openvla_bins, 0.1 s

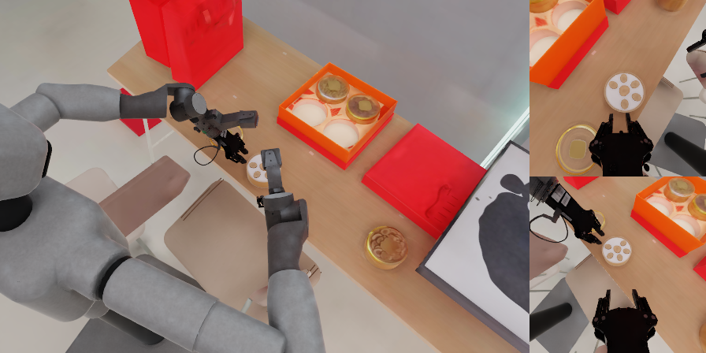R 23 61 1111, -6 -7 100, 99 -10 5, 50. L -67 -65 1242, 53 50 68, -13 85 -51, 28. Camera 1096, 0 -51 -86

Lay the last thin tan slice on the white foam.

128 128 128 128 128 128 183 121 124 130 128 128 128 101
